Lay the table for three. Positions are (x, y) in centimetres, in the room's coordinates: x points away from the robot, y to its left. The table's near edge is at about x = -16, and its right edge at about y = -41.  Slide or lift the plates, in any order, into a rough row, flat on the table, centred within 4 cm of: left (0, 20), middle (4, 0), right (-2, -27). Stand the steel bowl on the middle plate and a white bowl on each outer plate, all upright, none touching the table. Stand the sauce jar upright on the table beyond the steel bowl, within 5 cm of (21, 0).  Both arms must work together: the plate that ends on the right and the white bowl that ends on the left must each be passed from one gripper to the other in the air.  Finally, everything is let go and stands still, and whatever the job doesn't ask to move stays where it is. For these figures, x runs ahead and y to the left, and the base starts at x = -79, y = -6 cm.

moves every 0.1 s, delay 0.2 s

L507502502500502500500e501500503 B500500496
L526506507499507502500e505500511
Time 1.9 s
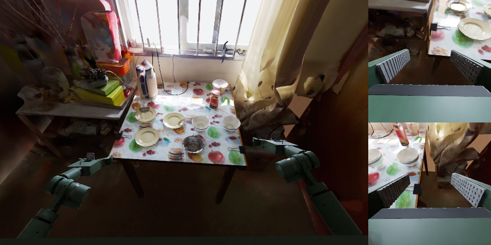C547 R599683392498566575600505499087e609638253 L392699373499568573600498503085e389641235 E500547

L550509513497513504500e509500523
L572510517497520505500e513498532
L588508519498525507500e517495539
L597505517498529510500e520492545
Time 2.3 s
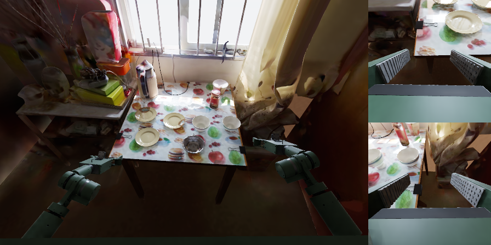C547 R599683392498566575600505499087e609638252 L408702377507571570599503487085e392641242 E500547

L599500514500533513500e522487548
L594495511502534515500e522483548
L585492507503533517500e522479547
L572490505505532518500e522476544
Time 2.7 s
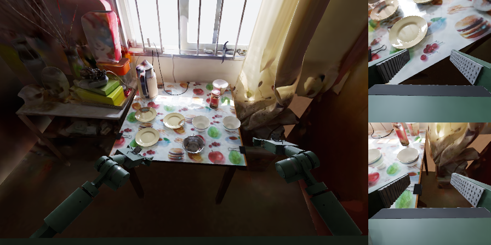C547 R599683392498566575600505499087e609638252 L451705384526576560580519443085e400636261 E500547

L556489505506530518500e520475538
L540489505506526518500e518475533
L527490506506521516500e515477526
L517492506505515512500e511483518
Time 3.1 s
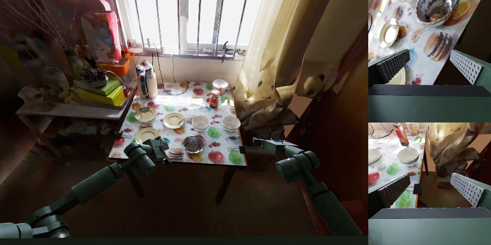C547 R599683392498566575600505499087e609638252 L479702386530580551536540416085e409626279 E500547

L508494504503508507500e507490510
L503497502501503502500e502496503
hold
hold
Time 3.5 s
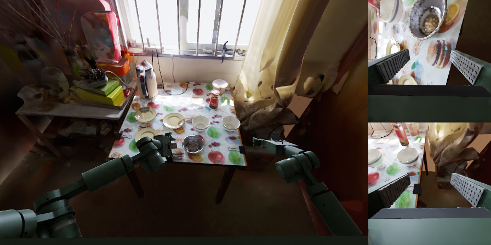C547 R599683392498566575600505499087e609638253 L486699388528582550512549413085e413620286 E500547

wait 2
R478500504501497499500e496500502
R426498511505489497500e486499506
R389495511508484497500e479499508
R409495504507487498500e482499506
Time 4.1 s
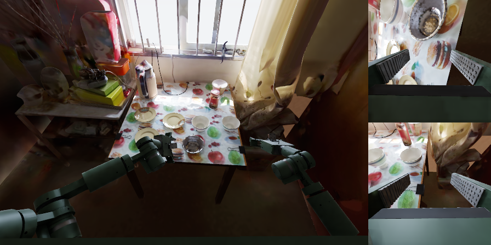C547 R590683394495564576600503504087e607638253 L486699388528582550512549413085e413619286 E500547

R462498500503494499500e493499502
R494501499
hold
hold
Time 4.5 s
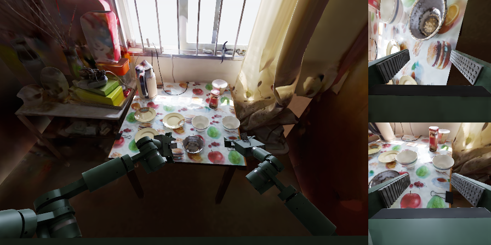C547 R561682395485559580598500519087e602638255 L486699388528582550512549413085e413619287 E500547

hold
B505501500
B510501500
B515502500
B518502500
B519503500
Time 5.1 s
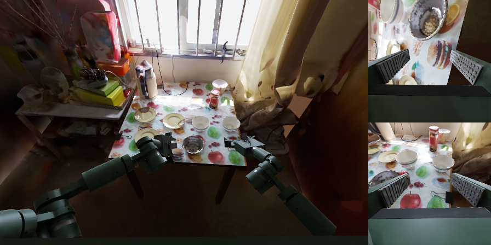C547 R561682396485559580598500519087e602638256 L486699388528582550512549413085e413619287 E500547

B519503500
B519503500
B519503500
B518503500
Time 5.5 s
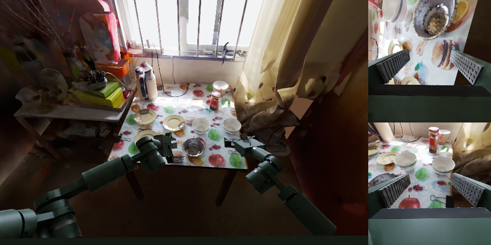C547 R563684396485559580598500519087e603640256 L488701389528582550512549413085e415622288 E500547

B518503500
B518503500
B519503500
B519503500
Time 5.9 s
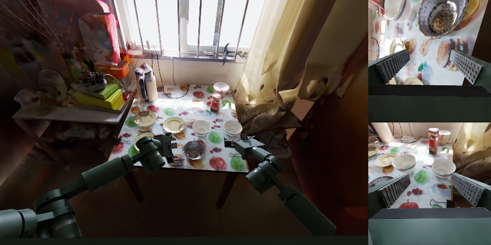C547 R565679398485559580598500519087e605635259 L489697391528582550512549413085e417617289 E500547

B519503500
B519502500
B519502500
B519502500
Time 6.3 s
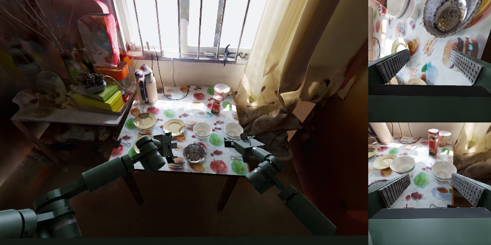C547 R566682398485559580598500518087e605638258 L490700391528582550511549413085e417620290 E500547

B519503500
B519503500
B519503500
B519503500
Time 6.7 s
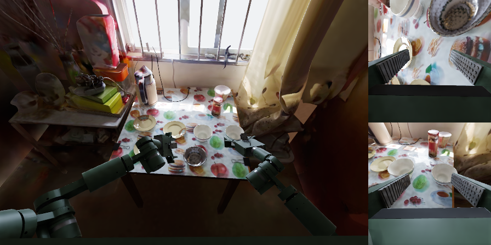C548 R567682390486559580598500518087e606638250 L491700383528582550511549413085e418620283 E500547

B518503500
B518503500
B518503500
B519503500
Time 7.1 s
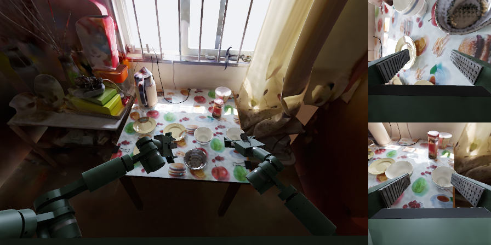C547 R563679398486559580598500518087e602635258 L487697391528582550511549413085e413617291 E500547

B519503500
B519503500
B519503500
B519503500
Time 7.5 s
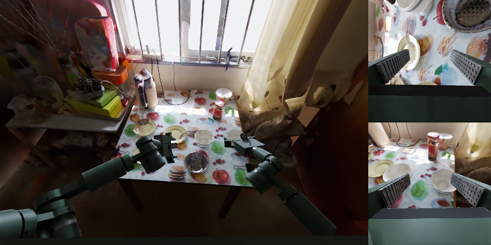C547 R562686396485559580598500519087e602642255 L487703388528582550512549413085e414624287 E500547

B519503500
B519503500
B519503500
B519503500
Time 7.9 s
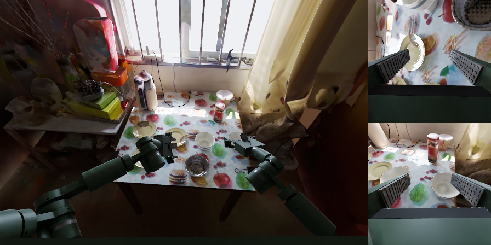C547 R563683397485559580598500518087e602639257 L487701390528582550511549413085e414621289 E500547

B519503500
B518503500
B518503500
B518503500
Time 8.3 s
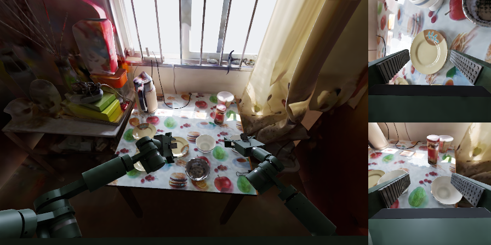C547 R566683397485559580598500518087e605639257 L490700390528582550511549413085e417621289 E500547

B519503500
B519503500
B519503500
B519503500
